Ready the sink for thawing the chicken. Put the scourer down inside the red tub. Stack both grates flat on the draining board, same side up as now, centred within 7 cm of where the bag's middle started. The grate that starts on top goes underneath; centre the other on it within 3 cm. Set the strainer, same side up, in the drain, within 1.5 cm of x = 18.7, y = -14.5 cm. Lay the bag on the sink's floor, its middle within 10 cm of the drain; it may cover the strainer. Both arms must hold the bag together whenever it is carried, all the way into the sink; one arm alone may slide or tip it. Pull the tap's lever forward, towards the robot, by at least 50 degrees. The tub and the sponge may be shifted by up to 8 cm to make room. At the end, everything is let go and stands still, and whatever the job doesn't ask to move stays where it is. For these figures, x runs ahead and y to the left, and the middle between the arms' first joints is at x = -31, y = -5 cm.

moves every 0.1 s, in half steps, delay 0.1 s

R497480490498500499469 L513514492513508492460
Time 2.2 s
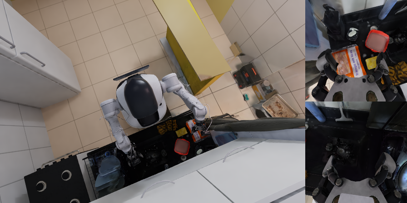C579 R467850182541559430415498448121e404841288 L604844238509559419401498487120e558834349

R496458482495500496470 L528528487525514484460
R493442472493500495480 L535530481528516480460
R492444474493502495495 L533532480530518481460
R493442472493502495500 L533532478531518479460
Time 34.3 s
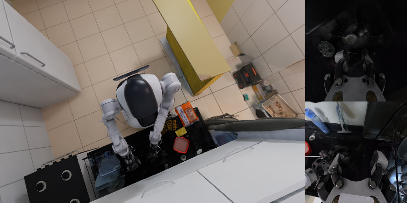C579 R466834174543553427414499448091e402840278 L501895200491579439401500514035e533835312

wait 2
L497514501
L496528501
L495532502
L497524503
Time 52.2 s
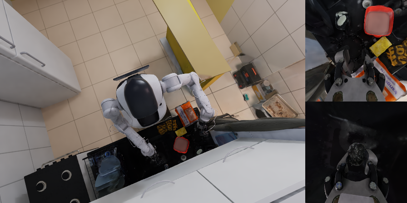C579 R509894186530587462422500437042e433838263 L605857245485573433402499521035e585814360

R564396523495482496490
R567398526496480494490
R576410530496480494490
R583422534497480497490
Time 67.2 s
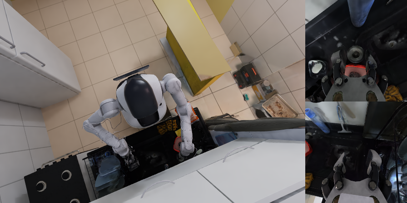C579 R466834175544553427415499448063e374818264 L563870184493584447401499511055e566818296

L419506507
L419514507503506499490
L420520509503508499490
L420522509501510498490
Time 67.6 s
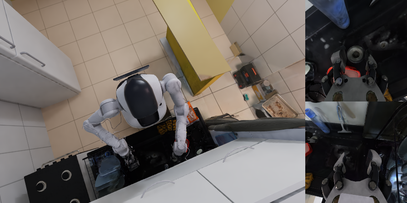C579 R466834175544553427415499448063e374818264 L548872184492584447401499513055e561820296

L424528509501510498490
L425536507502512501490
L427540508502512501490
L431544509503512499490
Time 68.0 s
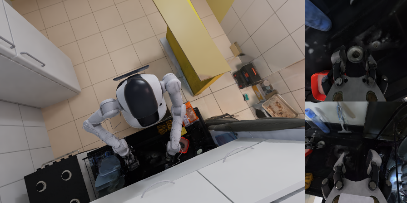C579 R466834175544553427415499448063e374818264 L534876184489584447402499519055e556822295

L430546511503514499490
L430546511501514498490
L433546510501514498490
L430546511503514499490
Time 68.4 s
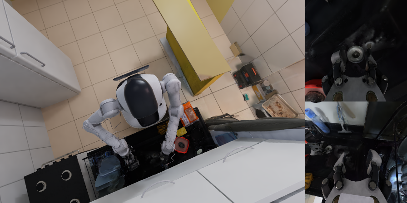C579 R466834175544553427415499448063e374818264 L521884185484584448404499527055e550823294

L433546510503514497490
L437550509501512498490
L442554507501512498490
L454552509503510497490
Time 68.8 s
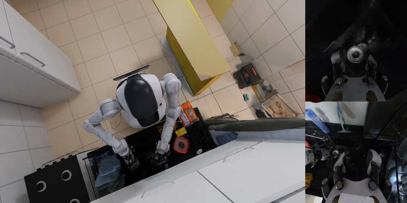C579 R466834175544553427415499448063e374818264 L509894186480584450406499535055e543822291

L472550507501506496490
L490546505
L497542508
L498532506
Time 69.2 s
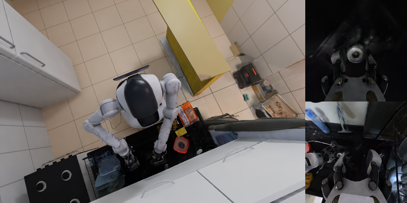C579 R466834175544553427415499448063e374818264 L505902186480584450407499536055e538821289

L497526503
L497522503
L497518503
L497516503
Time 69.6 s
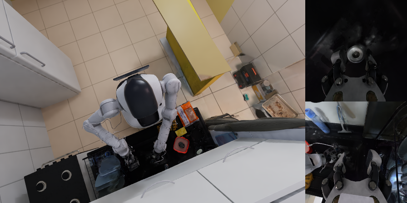C579 R466834175544553427415499448063e374818264 L505906186480584450407499536055e536819287

L499516502
L499516502
L499514502
L499508504
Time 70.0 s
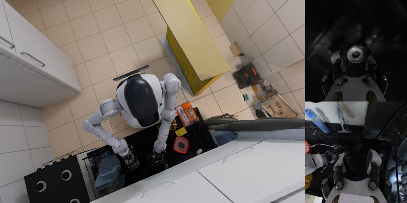C579 R466834175544553427415499448063e374818264 L505909186480584450407499536055e534818286

L499504504
L499502504
L499504504
L501504504
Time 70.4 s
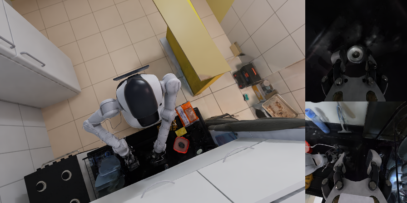C579 R466834175544553427415499448063e374818264 L505909186480584450407499536055e534818285

L501506504
L499504502
hold
L496498499
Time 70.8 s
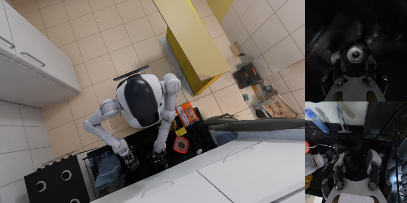C579 R466834175544553427415499448063e374818264 L505910187480585451407500537055e534818285

hold
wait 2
L500482500499502502514
L500466500499502502514
L507448505501498503510
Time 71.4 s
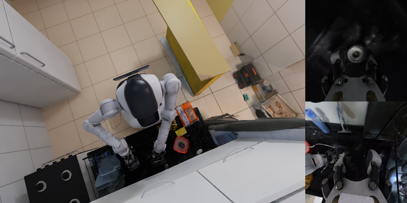C579 R466834175544553427415499448063e374818264 L505906186480585451408500538066e536819287

L509436510
L510438508
L521446518500492506500
L533450533501488509500
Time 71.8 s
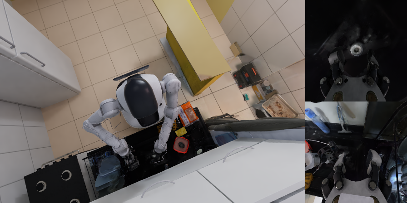C579 R466834175544553427415499448063e374818264 L506894189479585451407498537067e543824293

L541450538500488511500
L527468525502492507500
R524506517501496503500 L530468524502492507500
R550514533503492503500 L535458534501490509500
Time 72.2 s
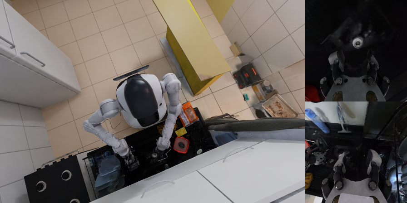C579 R467835175544553427415498448063e375818263 L511886195478584451405493532067e550828301

R565516543505488504500 L546450538501488509500
R543510528503492503500 L529468525502492507500
R543508528504492501500 L532468524500490506500
R551514535505490504500 L538460535501488509500
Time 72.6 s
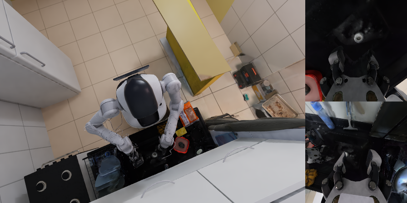C579 R477838182546557432418498442063e380820260 L517878202477584450404489526067e555830308

R563516542505488504500 L547452540501488509500
R544508526502492501500 L533470527502492507500
R543510528504492501500 L535474527502490507500
R552514534505492504500 L543470539503486510500
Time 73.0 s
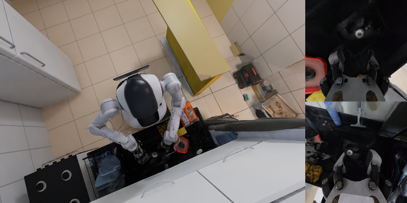C579 R486840189549559436422497437063e385823257 L523871208475583450404483520067e560831315

R563518542505490504500 L554464545503484510500e542496547
R542510526503492503500 L538478531502490507500e538492531
R541512528503492503500 L542484532500490506500
R550516533503490503500e542522496 L548482543502486511500
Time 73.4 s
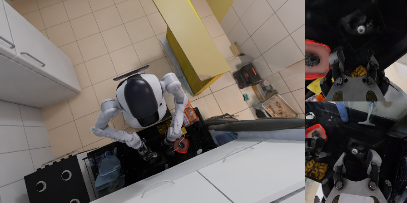C579 R496843195551562441426497433063e392826255 L530865216474582449404477513067e566831322

R563520544505488504500e551524495 L561480550504482512500
R541512528506494502500 L543488533502488507500
R541510528504492501500 L543494535502488507500e534486542
R552514534505490504500 L549494546502484511500e540480555
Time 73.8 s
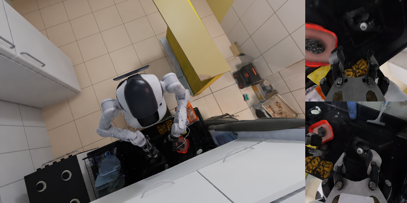C579 R505846202554565446431497428063e400829254 L537863224471581448405469504067e570830332

R563520544506488506500 L566494552503482510500
R542510526503492503500 L543496535504488508500
R541512528504494501500 L545496533504488508500
R549516535506492502500 L552494544502486511500
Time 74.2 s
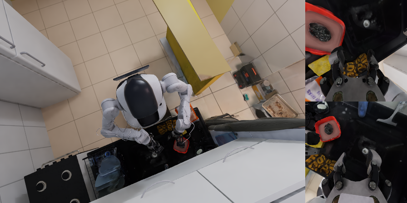C579 R515849208555568451435498424063e408831252 L546862232470580448407463495067e575827342

R560518547507490505500 L564496553502482511500e522476570
R539510527505494504500e531496484 L543498535502486507500e519478547
R540510531508494501500e531494484 L547500536502488505500
R547514536510494502500 L549496546502486511500
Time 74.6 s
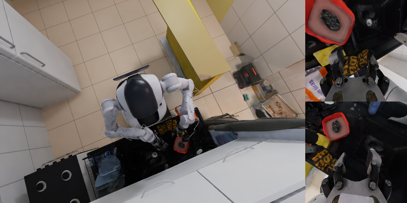C579 R524852216556571458439501421063e416832251 L554861240469578446411456487067e577824352

R557518548512492502500 L564496553504482512500
R537512533508496503500 L545496535502488507500
R535512534512498502500 L545496535502488505500
R544516543516498502500 L549494546503484510500
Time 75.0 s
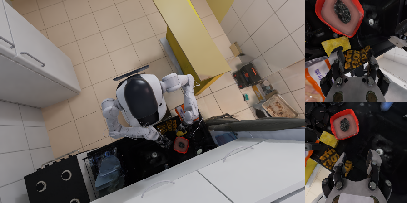C579 R532855224556575465442506419063e423832251 L562860248468577444416450478067e576821361

R552518555521496501500e547496498 L564496553504482512500
R534512536515496501500e529492491 L544498537504488508500
R528508527513500500500 L546500538504486506500e499480533
R534512540520502499500 L551496546503484510500e496476541
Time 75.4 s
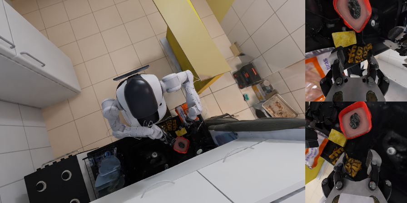C579 R540858232556579475443516420063e430832251 L571860256468576443423444470067e574818369

R540514555526502499500 L563496555503482510500
R524510534517502500500 L544498537502488507500
R519508530517502500500 L542498536504488508500
R521512535522504499500 L549496546502486511500
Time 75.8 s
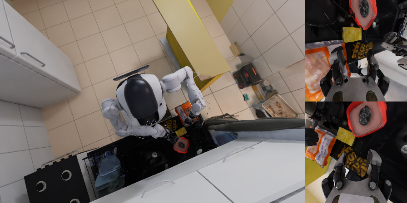C579 R546860240557581486442527423063e436833254 L579859265468574442430440462067e572815375

R527514544525506501500 L561498554502482511500
R517508530517504500500e517498506 L543500539504488508500e501474526
R517508530515504499500e515500505 L538502541502490505500e504470529
R520510533519504500500 L542506555503492503500
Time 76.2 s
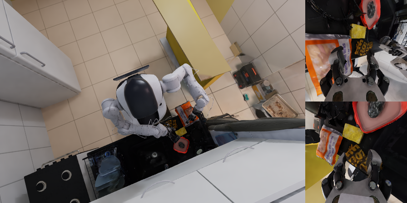C579 R550862247557582495440538430063e440834258 L587859273467573440437435457067e570812380

R527512544525504501500 L549512565504488506500
R518508528517504500500 L534506542502492505500
R516508527515504499500 L529512544e496476524
R521510535522506499500 L528516557e493468531
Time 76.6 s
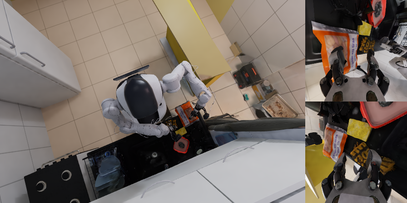C579 R554863254557582505438547437063e444835261 L593861282467572439441434454067e568809385

R526512546526506499500 L534524572502496501500
R517508530517504500500 L523514547
R515508529517504500500 L522516546
R521508535522504499500 L525518556e494472521
